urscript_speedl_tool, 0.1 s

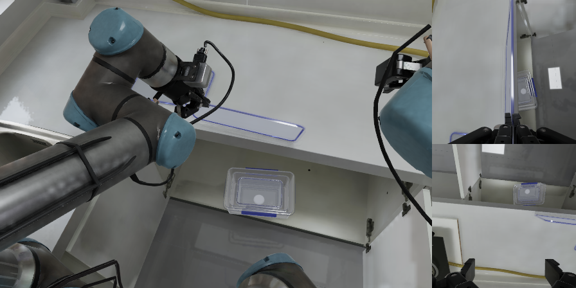R 270 395 348, 9 87 49, -98 0 19, 88. L -73 600 521, 36 89 28, -27 38 -88, 4. Camera 813, -6 83 56, 100 7 0

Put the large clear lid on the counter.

speedl(in_tool([0.000, 0.000, 0.000, 0.00, 0.00, 0.00]), a=5) # right
rq_move(0) # right
speedl(in_tool([0.013, -0.117, 0.142, 0.46, 0.02, 0.16]), a=5) # left
rq_move(255) # left
